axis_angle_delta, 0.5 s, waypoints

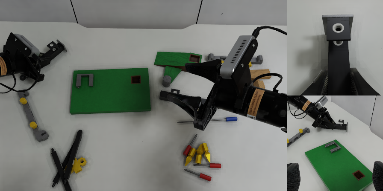R 290 -91 230, 47 84 -29, 87 -49 -1, 72. L 492 295 24, 60 -53 -60, -66 -75 1, 20. Camera 11 -14 700, 47 0 -89, 1 -100 0

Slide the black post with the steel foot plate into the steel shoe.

right position: 0.1 -0.1 0.1; rotation: -0.85 -0.47 -0.26 0.8; gripper: 7.2
left position: -2.0 -2.0 5.0; rotation: 0.85 -0.32 -0.43 20.7; gripper: 0.8
